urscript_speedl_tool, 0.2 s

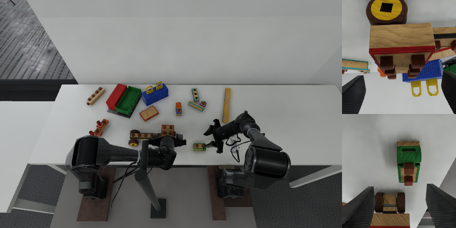R 181 803 370, -52 85 5, -3 4 -100, 57. L -14 766 374, 0 68 73, -100 -1 0, 83. Camera 889, 0 84 54, 100 0 0

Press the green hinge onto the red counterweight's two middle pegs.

speedl(in_tool([0.001, 0.004, 0.002, -0.02, 0.01, 0.02]), a=5) # right
rq_move(100) # right
speedl(in_tool([0.000, 0.000, 0.000, 0.00, 0.00, 0.00]), a=5) # left
rq_move(23) # left
